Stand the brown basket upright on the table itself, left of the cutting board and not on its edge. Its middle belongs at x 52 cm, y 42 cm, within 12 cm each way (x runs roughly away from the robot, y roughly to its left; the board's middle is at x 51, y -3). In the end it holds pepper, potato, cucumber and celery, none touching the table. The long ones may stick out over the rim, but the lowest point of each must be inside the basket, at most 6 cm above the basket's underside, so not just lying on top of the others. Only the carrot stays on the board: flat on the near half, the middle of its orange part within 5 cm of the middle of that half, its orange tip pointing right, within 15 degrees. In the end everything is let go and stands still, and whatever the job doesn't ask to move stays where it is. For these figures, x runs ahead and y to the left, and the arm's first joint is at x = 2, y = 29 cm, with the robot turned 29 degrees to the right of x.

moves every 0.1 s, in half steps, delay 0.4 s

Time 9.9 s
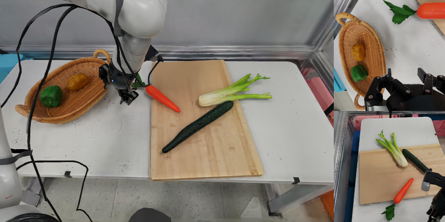C552 R456625367463589526571545446071e418511344

R629504475484514485500
R627504475484514483500
R627504475483514482500
R625510474484512485500
R625516474484512485500
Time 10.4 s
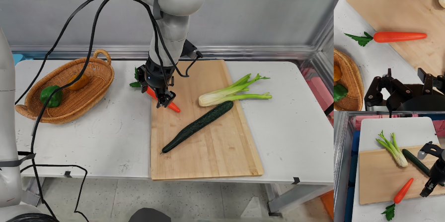C552 R489625361479597516569526432071e431515347

R606526476485512487500
R588534481489510488500
R552540487494506494500
R530542492497504497500
R509526497
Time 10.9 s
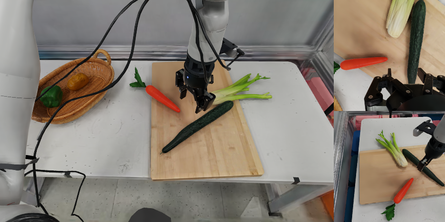C552 R520627355495600504562506422071e444523350

R501512498
hold
hold
hold
R500518500
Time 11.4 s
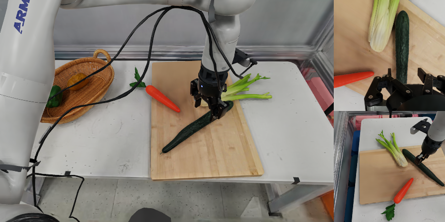C552 R528634353499600501560501420071e450529353

R502534501
R501550498
R499558497
R496552499
R498540499
R500522500498500499460
R498510499498500499460
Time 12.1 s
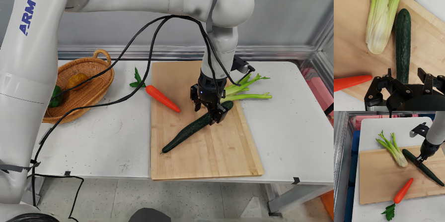C552 R529643353499600501560502420071e451531354

R497502501500500500460
R500500500500500500461
R500500500500500500465
R500500500500500500465
R500478500500500500465
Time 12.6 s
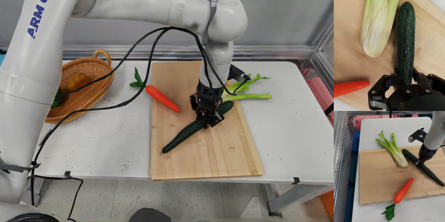C552 R528648353499600500560501420037e451534356

R500456500
R497424503
R490406505500496500490
R462398515497488501490
R436396524496484501490
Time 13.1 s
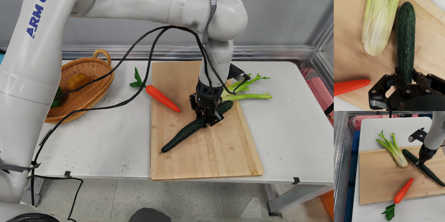C552 R528644353499600500560501420036e450532355

R408414534494476500490
R391432540493472502490
R378458544491470503490
R376472543491468503490
R371486544491468503490
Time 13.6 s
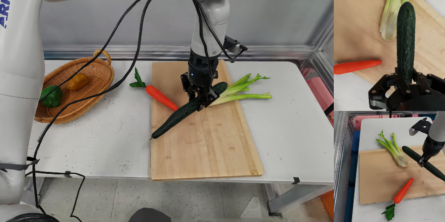C552 R515621357497600497568500427036e439525353

R371494544491470503490
R370498541491468503490
R370500541491468503490
R372500542491468503490
R372500542491468503490
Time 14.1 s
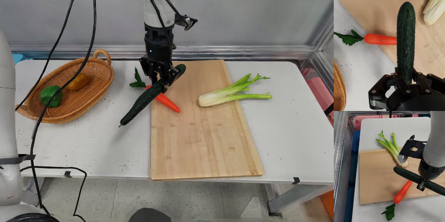C552 R484616367495599488585498447036e413524356

R372500542491468501490e413510483
R372500542491468501490e420508480
R374498542491468503490
R376498541491468503490
R391502535493472502490
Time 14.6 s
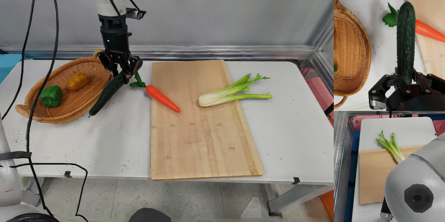C552 R451617378495597478596499473036e390529357

R404502531493476502490e467500486
R430500522495482503490e488488486
R446496519497484501490
R476496509498494499490
R491500503e501494496
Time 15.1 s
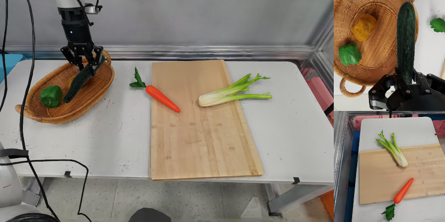C552 R421617387499595470600501497036e376533354

Re505492497
hold
hold
hold
hold
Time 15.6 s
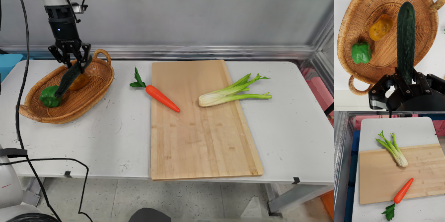C552 R414617389500595468600502504036e375532353

hold
R499520502
R499542502
R496570501
R494586500e490516505
R494586498e492512504
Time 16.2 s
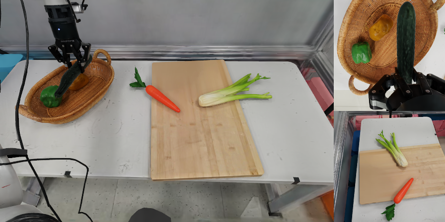C552 R415617390500595469600501503036e374532353

R496574499
R499552497
R497538497
R499520497
R498508499
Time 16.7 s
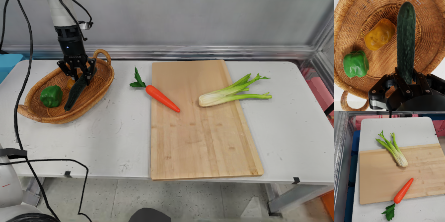C552 R414634390500595469600501504036e372535354

hold
hold
R500500500500500500515
R500500500500500500515
R498500499500500500513
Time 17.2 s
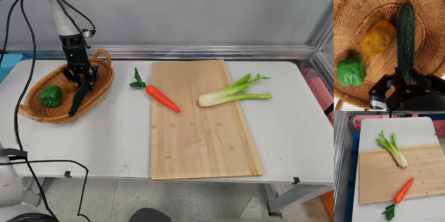C552 R414641390500595469600501504036e371538355

hold
hold
hold
hold
R500478500
R500456500
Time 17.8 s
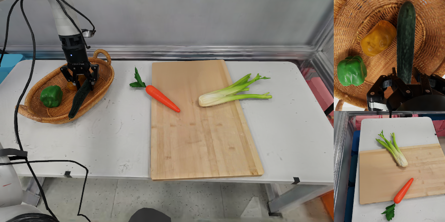C552 R414641390500595469600501504049e372537354

R514428502503502499539
R525414501503506499539
R571432501508518496527
R611458499510528495509e575450496
R632482493510534495500e585454501
R632494493512536495500
R635502491511536493500
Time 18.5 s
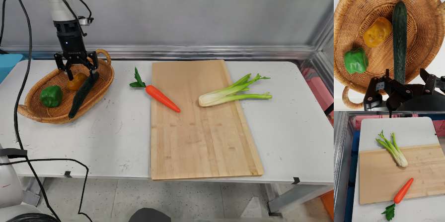C552 R417627390500595469600500500084e376532353

R635500491511536493500
R635502491510536495500
R635502491510536495500
R636502492511534493500
R636502492513534493500
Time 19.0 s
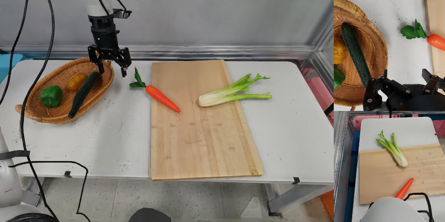C552 R453623389499598480594495468088e397524354

R636502492512536495500
R636504492510536495500
R637504490511534493500
R635504490511534493500
R637504490511536493500
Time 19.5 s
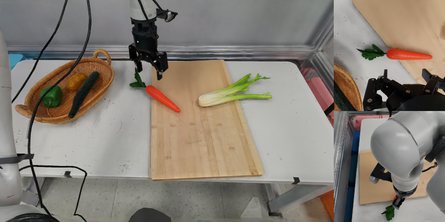C552 R487623387500600491579494439088e419522355

R639508491510534495500
R636516488510534495500
R634522487511534493500
R612534489508528494500
R593544489508522496500
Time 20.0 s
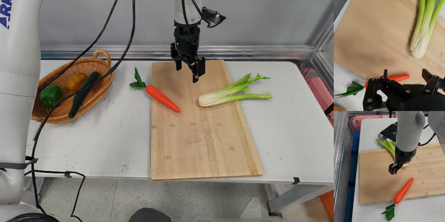C552 R521623386505600499556496418088e444526352

R557550492504514499500
R531548493502508501500e520532510
R511528497e502520513
R504512495
hold
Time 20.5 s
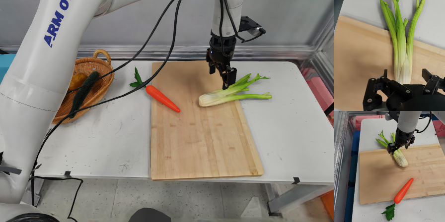C552 R547631384510599505536501407088e462534350

hold
hold
hold
R504516501
R508534502501502498500
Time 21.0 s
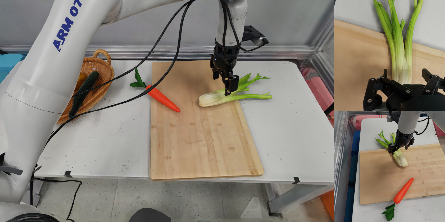C552 R548635384510599505535501406088e464538351

R508554500
R504562501
R504554501
R502544501
R500524500499502502460
R498512499499502502460
R500504500500500500460
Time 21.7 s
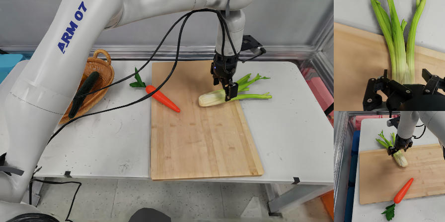C552 R550646384511599505534501406088e464541353

R502502501500500500460
R500504500500500500460
R500504500500500500460
R498504499500500500460
hold
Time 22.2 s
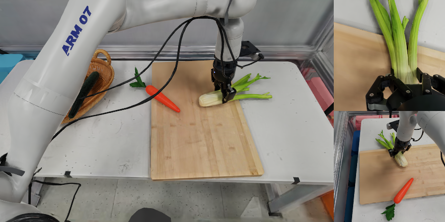C552 R550648385511599505534501406058e465543354

hold
hold
hold
R496482499
R494460498
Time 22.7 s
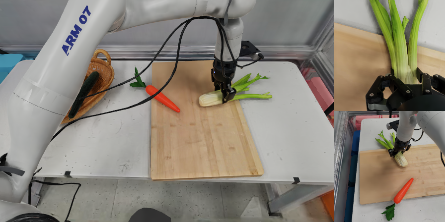C552 R550648385511599505534501406058e465542353

R492428498
R496404499
R475388499501496496490
R456382501501494496490
R420396507504488493490
R399414508507482492490
R378440508507480492490
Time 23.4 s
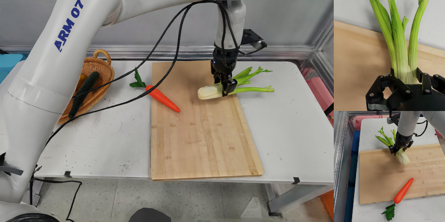C552 R547632383510599505534501406058e459535351

R421462513505488491490
R417474512505488491490e389476505
R393484509505482491490
R369482512505478489490
R368486514508478488490
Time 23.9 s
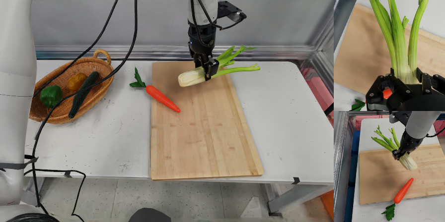C552 R524615384514598510546502411058e433520350

R367490511508478488490
R369490512506478487490
R371492512506478487490
R371492510508478488490
R372492508508478488490
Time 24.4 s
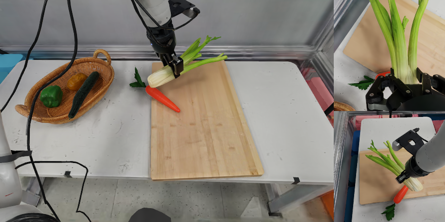C552 R494615386519597518561502421058e399517348

R372492508506478487490
R371492510506478487490e359580461
R372494508506478487490e366596460
R374494507506478487490
R374494507508478488490
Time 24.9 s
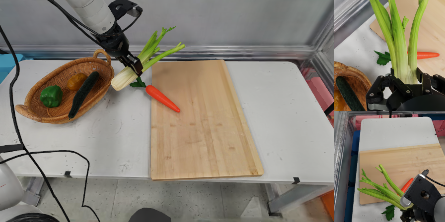C552 R461615388522594527576501435058e363525339

R378494508509478486490
R380494509507480485490
R382494509507480485490
R401494507506482487490
R412496508506484487490e495654522
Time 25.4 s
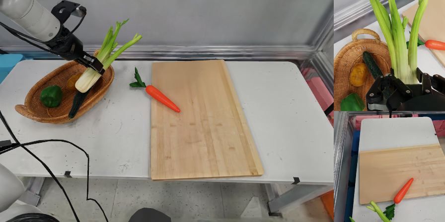C552 R427615390523590537587498451058e335551330

R435496507505488489490e507620523
R450500505505490491490
R472504502501494496490
R496500501
R502496501
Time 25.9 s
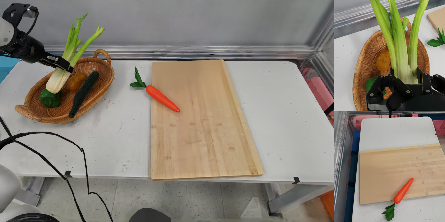C552 R401614392524586544593493464058e326583329

R501496503
R501496503
R501496503
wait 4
R499504504500494500490
R498508508501486503490
R496516513500478506490
R495520517501474509490
R492534520501468511490
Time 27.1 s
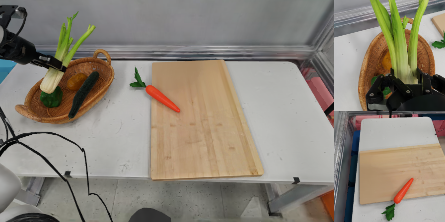C552 R398614393524586546594491468058e327590331

R491546522501462511490
R491574514500476508490
R494598506500488506490
R499598497
R502580494
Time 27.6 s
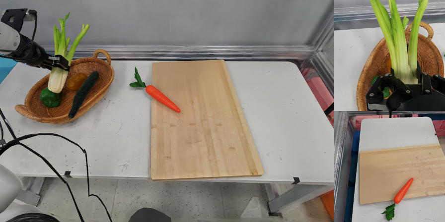C552 R397620398507586551600496495058e326584330

R501554496
R501540496
R501520498
R501510496
R499506496
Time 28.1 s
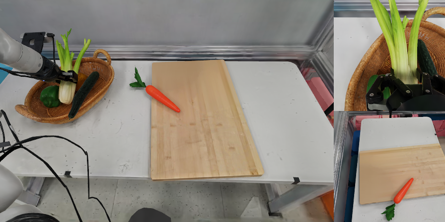C552 R396640399501586551600499500058e326590330

R499506496
R499506496
R499506497
R499504497
hold
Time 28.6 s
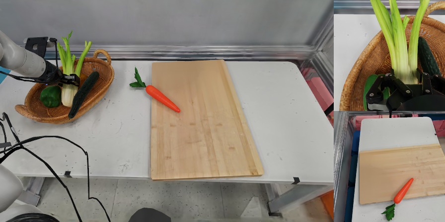C552 R396641399502585552600498500058e326594330

R501502498500500500514
R501500498500500500513
R501498498500500500511
hold
hold
hold
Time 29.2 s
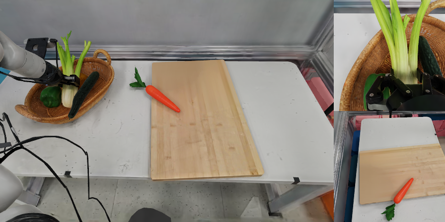C552 R396642399501586551600498500068e326594330

hold
R499476502
R499456502
R508428502500498500500
R516414501498496499500
R559426499492484498500
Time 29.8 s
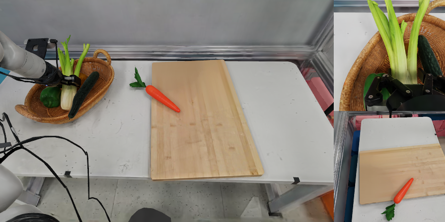C552 R396641398502586551600498500070e327589330

R592452493485474495500
R574478492485482500500e571332520
R586490491485480502500e598350535
R561500492489484501500
R578502491487482500500
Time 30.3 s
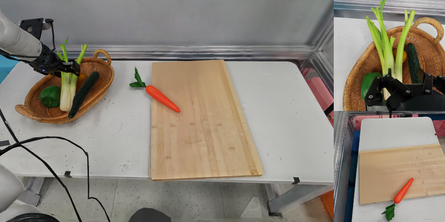C552 R403626398501588548600495507070e330567331

R609502488483472495500
R631500488480472496500
R629502488478470495500
R629504488479470493500
R630504486479470493500
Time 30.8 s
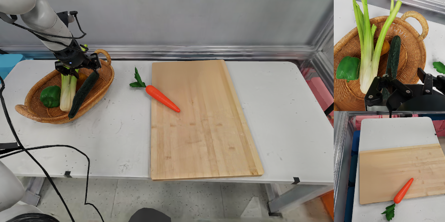C552 R427624395496594534595493530070e354535339

R631504484478470495500
R630510486480470496500
R628516485481470494500
R609528486483474495500
R591536491485480495500
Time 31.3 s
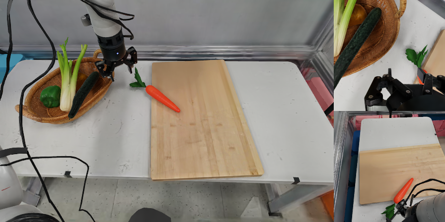C552 R456624392496599516583495555070e386521349

R556542494490488497500
R530544497496494499500
R509526497
R503510499
hold
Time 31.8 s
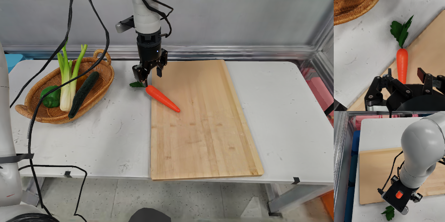C552 R483630389499600500568500573070e412523356

hold
R497518501
R494534500
R492554500497502501500
R494562500
R496556499
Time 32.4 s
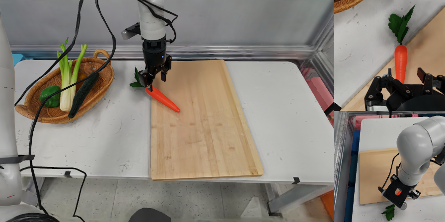C552 R486635388500600500567500574070e415526358

R498542499
R500522500500500500460
R498510499500500500460
R498502499500500500460
R499502502500500500462
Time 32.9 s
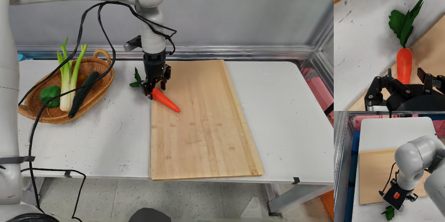C552 R485647388499600499568501573070e415530361

R499502502500500500467
R498502499500500500467
R500482500500498500467
R501462498
R520448477501488498490
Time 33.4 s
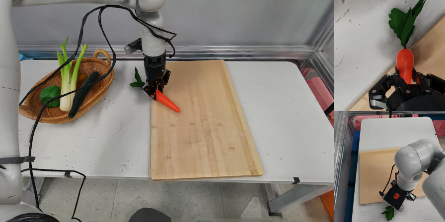C552 R485648388499600499568502573035e415530361

R539448456503480499490
R551466436502476501490
R539486449500482500490
R541496443500480500490
R532498458500480500490
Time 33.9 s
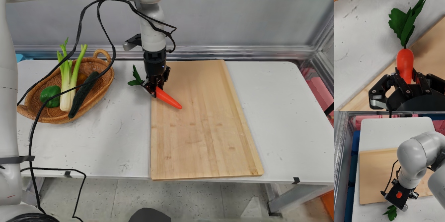C552 R487642385499600498562502578035e416527359

R543496442502480501490
R535498456502482501490
R543498442500480500490
R533498456500480500490
R541498442500478500490
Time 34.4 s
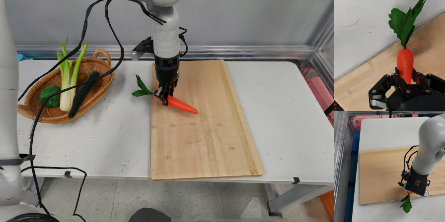C552 R498639371500600499542501591035e425520352

R533498456502482501490
R543498442502480501490
R533498456500482500490
R541506443500480500490
R550512432500468500490
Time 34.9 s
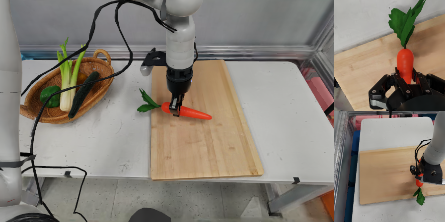C552 R507639358500600498525501597035e434515346

R544530438502478501490
R526546464501490503490
R507542483
R502534492
R500516500
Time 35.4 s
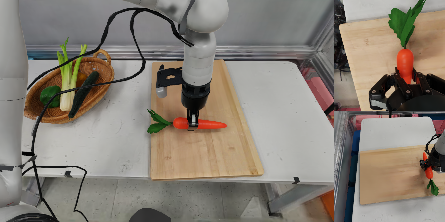C552 R518641343501600499502501600035e445512339

R500506500
Re500494492
Re500494492
hold
R500498500500500500540
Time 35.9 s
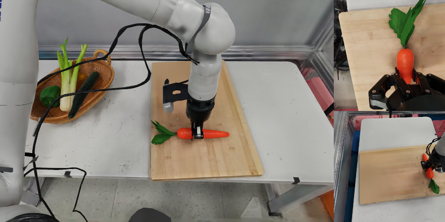C552 R519648341500600499500501600035e450513337

R501496498500500500540
R501478498501500498540
R500460500501500498529
R501436503500500500516
R503422503500498500507
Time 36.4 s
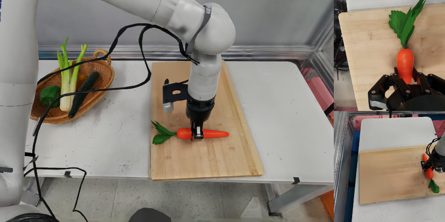C552 R519648341500600499500501600059e450512336

R504414501
R502410501
R504424501
R504440501
R502470501
